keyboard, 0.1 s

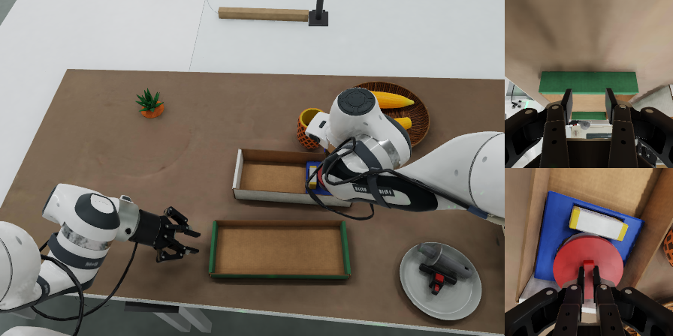R 167 885 523, 3 99 12, -19 -12 97, 12. L -202 892 333, 72 70 -2, 3 0 100, 40. Camera 949, -5 85 52, 100 6 0

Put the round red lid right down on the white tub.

R> f1 w1 k1 x12 L> x1
